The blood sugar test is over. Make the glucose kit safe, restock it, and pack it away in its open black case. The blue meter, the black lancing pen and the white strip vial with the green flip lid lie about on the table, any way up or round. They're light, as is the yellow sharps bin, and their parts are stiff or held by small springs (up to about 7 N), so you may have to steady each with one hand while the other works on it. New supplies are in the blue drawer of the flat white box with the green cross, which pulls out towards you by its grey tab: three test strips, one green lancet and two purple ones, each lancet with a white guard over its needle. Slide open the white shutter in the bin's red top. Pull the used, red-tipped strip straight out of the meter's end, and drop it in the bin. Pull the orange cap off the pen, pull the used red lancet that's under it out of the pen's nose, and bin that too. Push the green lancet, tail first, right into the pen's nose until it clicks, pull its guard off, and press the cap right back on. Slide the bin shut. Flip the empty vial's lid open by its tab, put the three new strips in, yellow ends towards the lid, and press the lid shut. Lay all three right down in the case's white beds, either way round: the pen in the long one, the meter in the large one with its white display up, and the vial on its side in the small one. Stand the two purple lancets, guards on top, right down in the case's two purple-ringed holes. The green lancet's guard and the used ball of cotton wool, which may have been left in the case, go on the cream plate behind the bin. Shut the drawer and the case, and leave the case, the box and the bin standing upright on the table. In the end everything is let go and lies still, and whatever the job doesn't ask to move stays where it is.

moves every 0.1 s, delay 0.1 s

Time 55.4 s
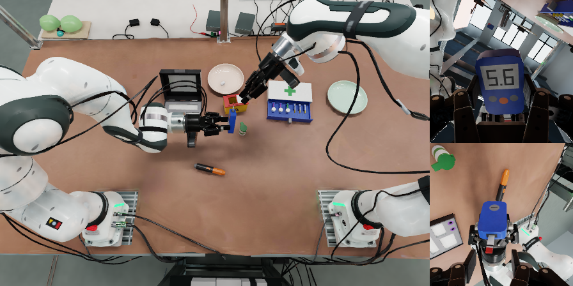C571 R522664346438564454503444417050e625572285 L514686333600500498501550587056e406580295

R493501505496499500500 L504502503
R493501506497499500500 L504501503
R494502507 L504500502
R496502505 L502499500
R498501503 L501499499
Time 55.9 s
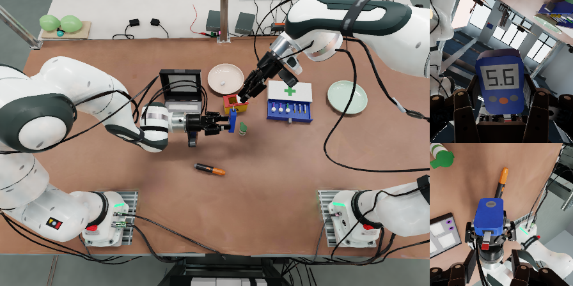C571 R521664347437562452504442419050e624573287 L515687334600500499501550586056e406581296

L501499498
R502499499 L501499498
R503499498 L500499498
R503500498
R503500498
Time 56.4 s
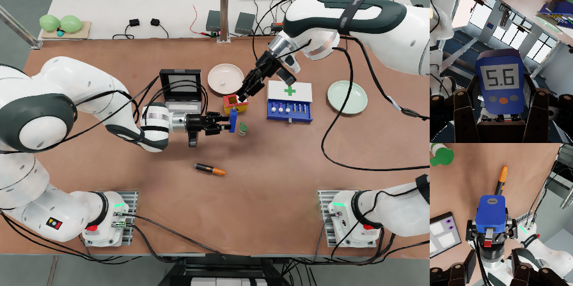C571 R520664348437561452504441419050e623574288 L515687334600500498502551586056e406581296

R503500498
R504500498
R504500498
R504500498
R503500498
R503501498
R503502497
R503502498
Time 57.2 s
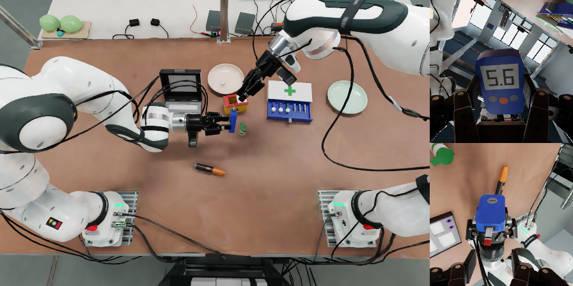C571 R520664347438562452504442419050e624573287 L515687334600500498502551586056e406581296

R502502498
hold
hold
hold
hold
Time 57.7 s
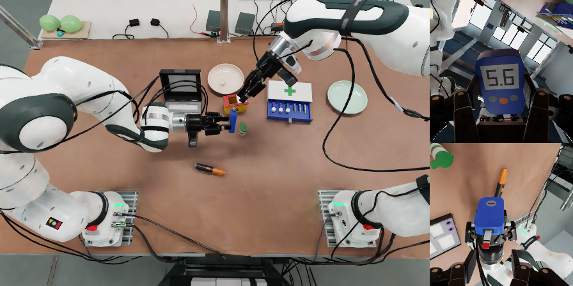C571 R521664347438562452504441419050e624573287 L515687334600500498502551586056e406581296

hold
R497507502499500500500
R495515503498500501500
R491520501
R487525500
R484522499
R483518498
R485512499499499503500
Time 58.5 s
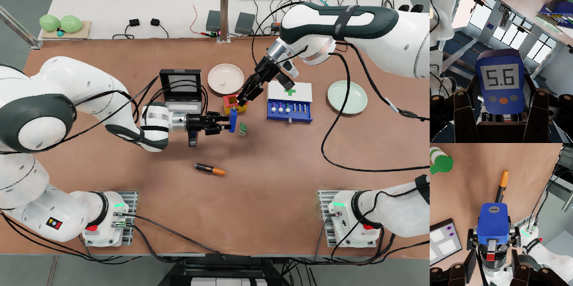C571 R519670345439563451503440420050e622574289 L515687334600500498502551586056e406581296

R488507501499499503500
R490504503499499504500
R491503504500500504500
R491503504500500504500
R491503504500500504500
R491502503499499504500
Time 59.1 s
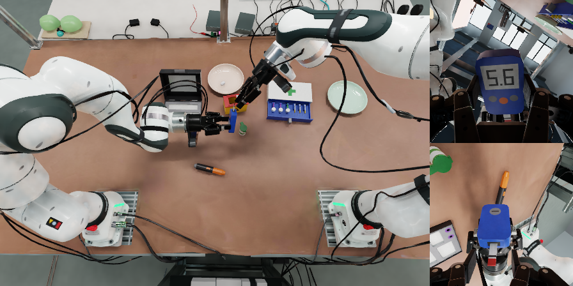C571 R519672345440563451503440420050e622575290 L515687334600500498502551586056e406581296

R491501503499500503500
R492498504499500503500
R494497504
R497496503
R500497501
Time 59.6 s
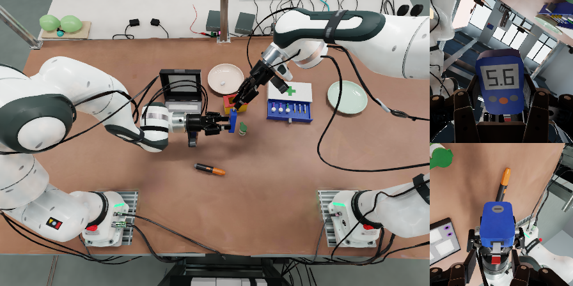C571 R516672346438561450505440420050e621576291 L515687334600500498502551586056e406581296

R501497500
R501498498
R501499498
R501499497
R502499498
R502499498
R502499499
R502500499
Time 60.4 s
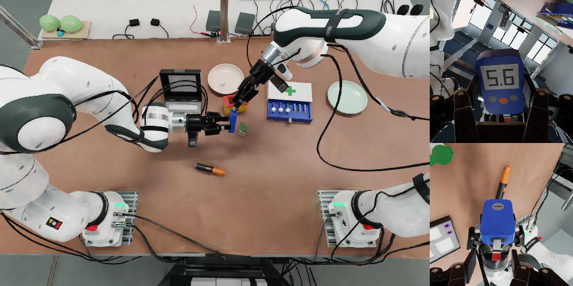C571 R516672346438560450505440420050e621576292 L515687334600500498502551586056e406581296

hold
R501500497500500500474
R500500495500500500474
R500500495500500500460
R500500496500500500467
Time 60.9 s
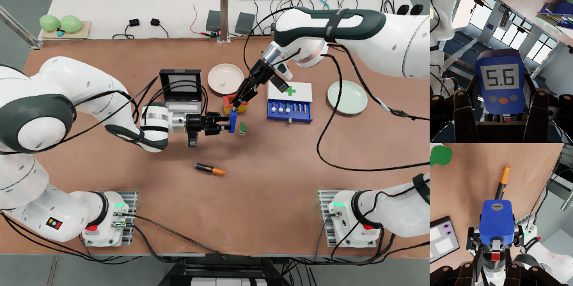C571 R516672346438560450506440420023e621576292 L515687334600500498502551586056e406581296

R500500496500501500476
R501500497500501500487
R501501497501501500489
R501501497501501499489
R501501497501501499489
R501500497
R501500497
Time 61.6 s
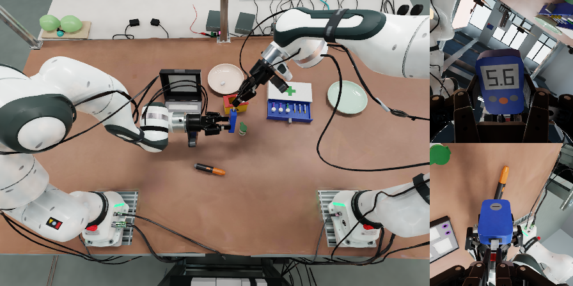C571 R516672345438560450506439421010e621576291 L515687334600500498501551586056e406581296

R501500497
R501500498
R501495503
R502489507
R503483512
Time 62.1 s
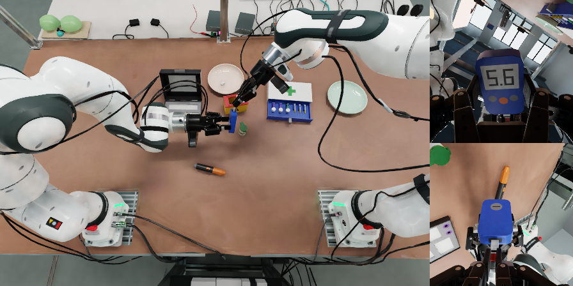C571 R516671345437561451505441420010e622575290 L515686333600500498502551586056e406581295

R504478517
R505473521 L500503500
R505470526 L500505500
R506467529 L499509499
R507465532 L499513497
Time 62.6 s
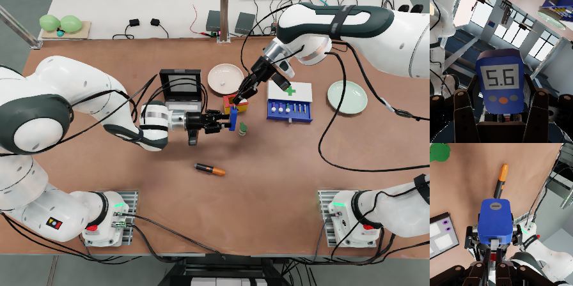C571 R517666347437560451506440420010e622575290 L515682335600497498503549587056e405580294

R507466533 L499517494499500503490
R507467533 L498522492498500504490
R507472531 L497526490498500505490
R506475530 L496530488497501506490
R506478528 L495532486497501506490
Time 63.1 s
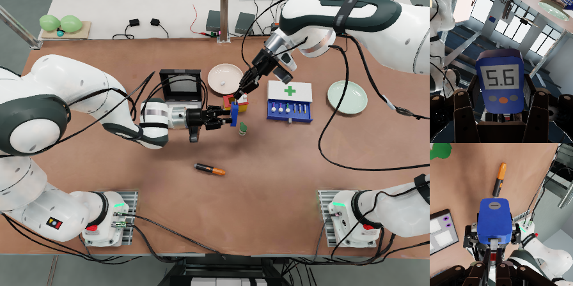C571 R517662348438561450506440420010e623575290 L516679337600495499503548588056e405580294

R506479528 L495533486497501506490
R506481526 L496532486497501506490
R505490518 L500521492499501503490
R503499511 L504510497
R500505507 L505502501
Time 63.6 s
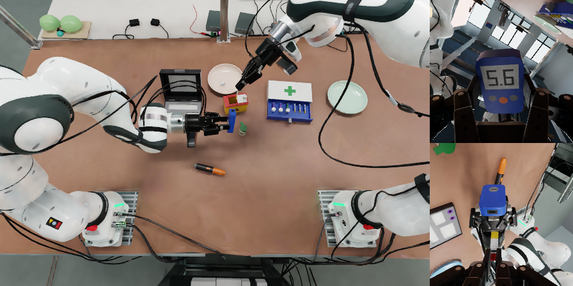C571 R519656354437560451504440420010e623575291 L514688333600500499501551586056e406580295

R497506504 L505498503
R497505502 L505496504
R497502500 L503497503
R497500499 L502499502
R499498498
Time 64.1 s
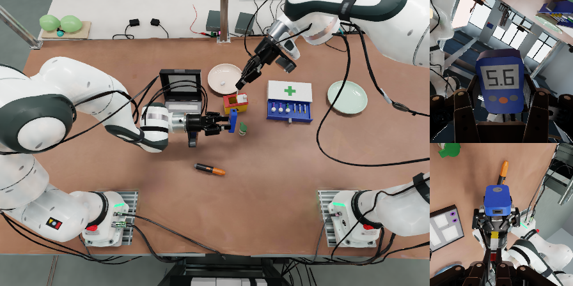C571 R518658356438561450505440420010e622577293 L515686334600500499501550587056e406581296

R500498499
R501498499
R502499499
R502499499
R502499499
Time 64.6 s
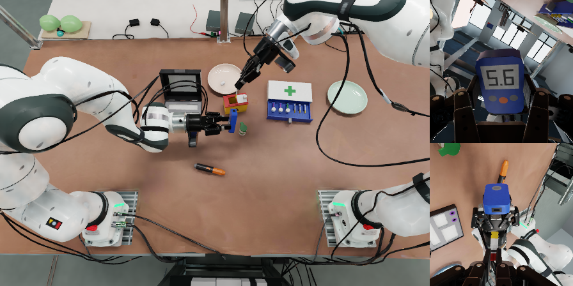C571 R518657356438561450505440420010e622577293 L515687334600500499501550586056e406581296

R502499499
R502499499
R502499499
R502499499
R502499499
R502500499
R502500499
R502501499
R501501498
R501501498
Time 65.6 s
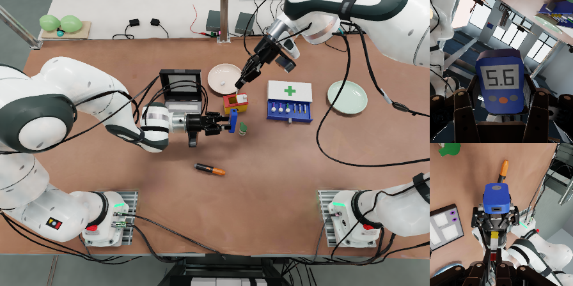C571 R518657356438561451505440420010e622577293 L515687334600500499501550586056e406581296

hold
hold
hold
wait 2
R498510506504500500490
R498519511508500498490
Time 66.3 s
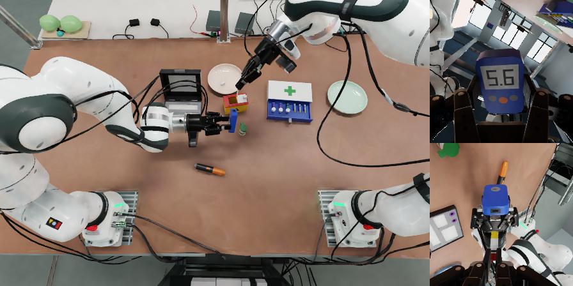C571 R519658356438562452504441419010e622576292 L515687334600500499501550586056e406581296

R496536519516500496490
R494550525523500494490
R491563530528499492490
R490571533531498490490
R490571533530497489490
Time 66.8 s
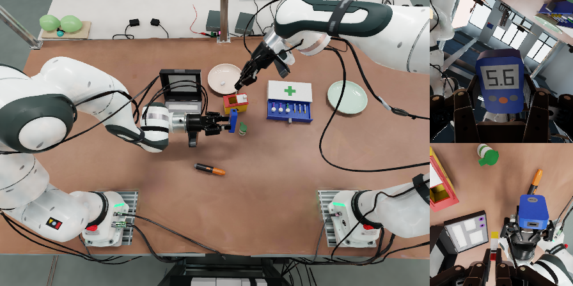C571 R518676366445580476496468405010e619577292 L515687334600500499501550586056e406581296

R491570533528496489490
R492561530523496490490
R494553528519496491490
R496541522514496493490
R497531518511497495490
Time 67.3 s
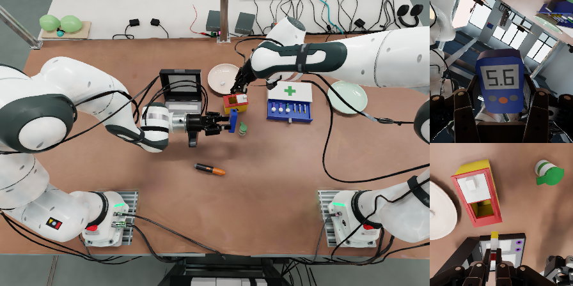C571 R516695375455589498496495400010e613581294 L515687334600500499501550586056e406581296

R498520513506498496490
R498513509504498498490
R498509506502498498490
R498508505
R498509505
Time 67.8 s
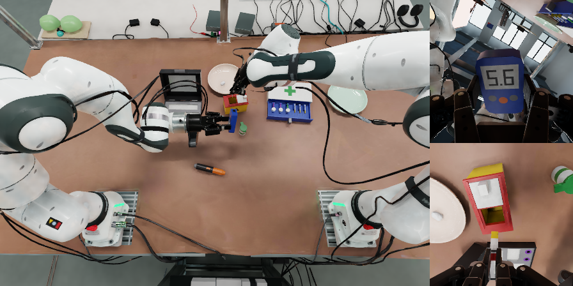C571 R516697377457590501497499400010e611582295 L515687334600500499501550586056e406581296

R498509505
R497508504
R496506504
R496504504
R497501504
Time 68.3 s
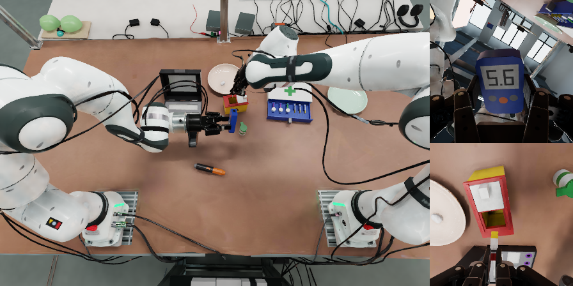C571 R516699377458591501498500400010e609583295 L515687334600500499501550586056e406581296

R498500503
hold
hold
hold
R501499498
